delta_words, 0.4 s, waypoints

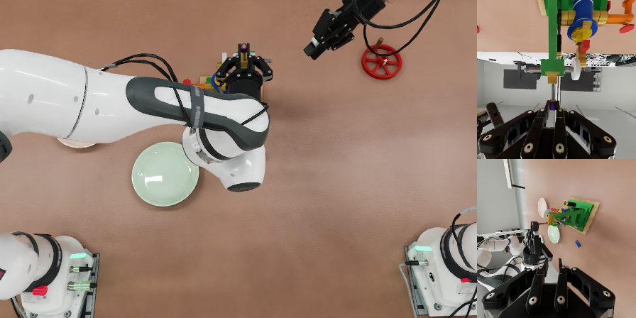R 160 708 508, -68 61 -42, 58 79 20, 27. L 0 729 530, 0 10 99, -100 3 -1, 18. Camera 1039, -2 94 33, 100 2 0

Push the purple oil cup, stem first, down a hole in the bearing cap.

R up 1 tipaway 0 close 1 L right 2 down 5 away 2 tipaway 0 close 17
